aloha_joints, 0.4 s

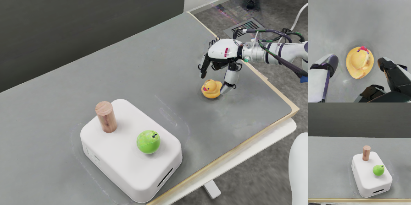R joints -28 -30 -56 61 -49 46 107, 430 -40 71, -12 21 -97, 85 52 1, 67, tips 33 22 153, 31 116 160, 2 70 89, -17 70 84, -36 71 81. Camera -46 260 753, 54 -11 -84, -22 -98 -1
[-0.489, -0.520, -0.973, 1.057, -0.848, 0.809, 1.866, 0.71, 0.033, 0.022, 0.153, 0.031, 0.116, 0.160, 0.002, 0.070, 0.089, -0.017, 0.070, 0.084, -0.036, 0.071, 0.081]

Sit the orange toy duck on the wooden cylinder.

[-0.401, -0.561, -1.041, 0.997, -0.851, 0.818, 1.802, 0.26, 0.031, 0.029, 0.154, 0.029, 0.110, 0.160, 0.002, 0.070, 0.089, -0.017, 0.070, 0.084, -0.036, 0.071, 0.081]
